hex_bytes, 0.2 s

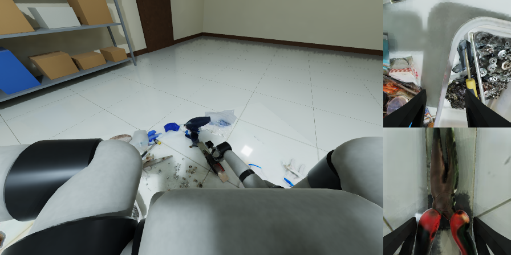R 139 737 410, -14 96 26, 88 0 47, 61. L -380 626 161, 6 100 1, 76 -4 -65, 41. Base. Camera 759, 0 71 70, 100 0 0

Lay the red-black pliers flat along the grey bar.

8228167F67E581580E14094A78080A7FA7FA7CF880800800800
